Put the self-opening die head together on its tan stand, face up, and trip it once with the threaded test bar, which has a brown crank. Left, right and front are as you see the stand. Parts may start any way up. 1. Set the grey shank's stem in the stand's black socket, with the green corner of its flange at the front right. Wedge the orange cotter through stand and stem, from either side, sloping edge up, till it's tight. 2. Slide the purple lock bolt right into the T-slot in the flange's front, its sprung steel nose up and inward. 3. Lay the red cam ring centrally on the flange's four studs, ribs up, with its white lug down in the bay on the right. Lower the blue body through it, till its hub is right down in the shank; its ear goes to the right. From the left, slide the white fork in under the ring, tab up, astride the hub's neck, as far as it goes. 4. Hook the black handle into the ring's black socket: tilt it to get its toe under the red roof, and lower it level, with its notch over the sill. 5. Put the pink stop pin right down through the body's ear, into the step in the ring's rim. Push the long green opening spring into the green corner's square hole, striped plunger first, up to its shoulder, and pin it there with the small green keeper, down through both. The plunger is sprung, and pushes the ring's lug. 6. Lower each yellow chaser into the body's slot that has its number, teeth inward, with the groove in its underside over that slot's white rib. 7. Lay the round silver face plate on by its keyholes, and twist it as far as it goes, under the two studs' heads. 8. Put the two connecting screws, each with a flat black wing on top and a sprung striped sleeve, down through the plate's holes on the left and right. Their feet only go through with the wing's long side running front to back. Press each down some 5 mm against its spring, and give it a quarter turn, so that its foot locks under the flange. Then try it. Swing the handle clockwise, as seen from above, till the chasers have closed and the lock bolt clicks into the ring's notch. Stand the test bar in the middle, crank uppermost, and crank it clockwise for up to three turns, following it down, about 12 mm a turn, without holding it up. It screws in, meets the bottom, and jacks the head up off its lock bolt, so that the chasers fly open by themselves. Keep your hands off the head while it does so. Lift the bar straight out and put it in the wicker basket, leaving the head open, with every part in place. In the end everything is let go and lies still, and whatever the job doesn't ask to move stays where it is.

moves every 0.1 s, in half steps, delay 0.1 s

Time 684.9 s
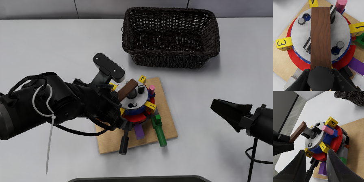C561 R542623312422526558554574540023 L488636319535585540574501433020

L504460498
L504464498
L504470498
L503476500
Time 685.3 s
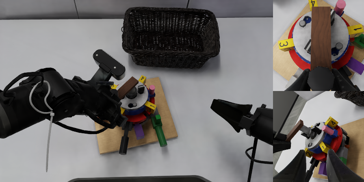C561 R542623312422526558554574540023 L489633319534585540574502433020

L503478500
L503476500
L503476500
L503478500
L503478500
L503478500
L503478500
L503478500
L503480500
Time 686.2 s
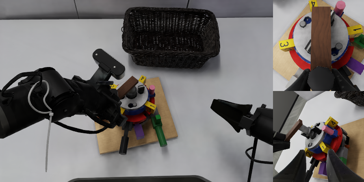C561 R542623312422526558554574540023 L488632318534585540574502433020

L503486500
L504492501
L504494501
L504496501
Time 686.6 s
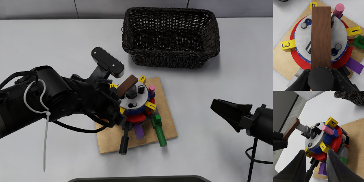C561 R542623312422526558554574540023 L488631318535585541574502433020

L504496501
L504496501
L504496501
L504496501
L504496501
L504496501
L504496501
L504496501
L503498500
hold
L504498501
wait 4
L503476500
L503456500
L501438499
L499432499
L493436499
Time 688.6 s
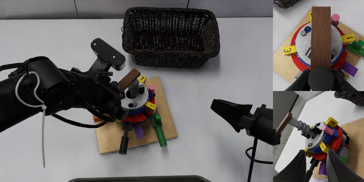C561 R542623312422526558554574540023 L490622319536584541574501433020

L494436497
L496426499497496500490
L496418502494492497490
L501434511488482489490
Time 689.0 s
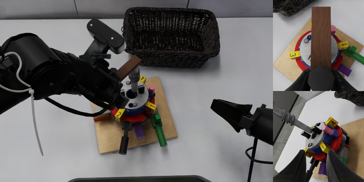C561 R542623312422526558554574540023 L490607319538583541575499434020

L507458519484472482490
L511482526481466480490
L513490530479464478490
L512490532479464476490
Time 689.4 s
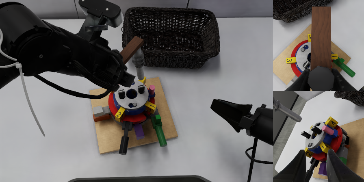C561 R542623312422526558554574540023 L493601321541581541583486445020

L513488533479464476490
L513486533479464476490
L513486536480464474490
L510486536480464474490
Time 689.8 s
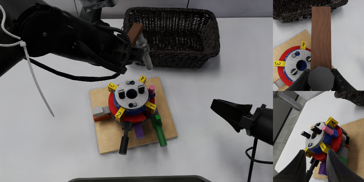C561 R542623312422526558554574540023 L496597326546579541588468464020

L510486536479464473490
L512484538479466473490
L512482538479466473490
L510482539479466473490
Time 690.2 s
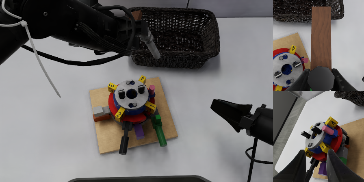C561 R542623312422526558554574540023 L499594330550576541586452485020

L509484538479466473490
L508488539476466473490
L509488541476468473490
L509492543476468473490
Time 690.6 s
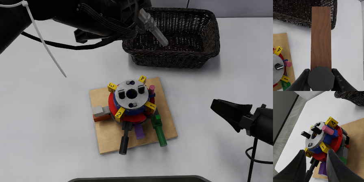C561 R542623312422526558554574540023 L502590336554573542578438506020

L509496543475468474490
L509502543475468474490
L509506546475470474490
L510510549472470475490
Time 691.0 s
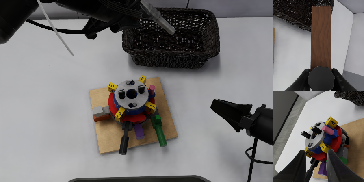C561 R542623312422526558554574540023 L504589341558570542566430527020

L511512553472470475490
L510518555472468475490
L508522553470470476490
L509528556470470476490
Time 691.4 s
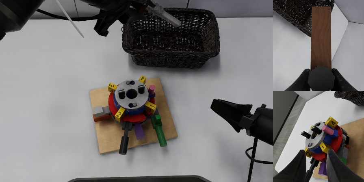C561 R542623312422526558554574540023 L507591348560569540550428548020

L509532556470470476490
L507538558469470478490
L506540559469470478490
L503542559468470479490
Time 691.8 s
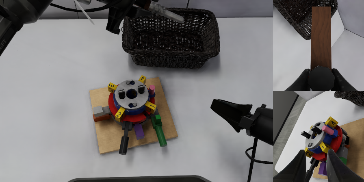C561 R542623312422526558554574540023 L509596356563568538533433566020

L503544559468470479490
L502544558468470479490
L500546557469470478490
L499546555469468478490
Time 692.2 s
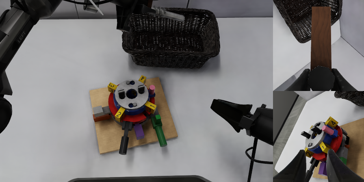C561 R542623312422526558554574540023 L511603364564568536514443581020

L496546555469468478490
L494548554468470479490
L493548556468470479490
L491550554468470479490
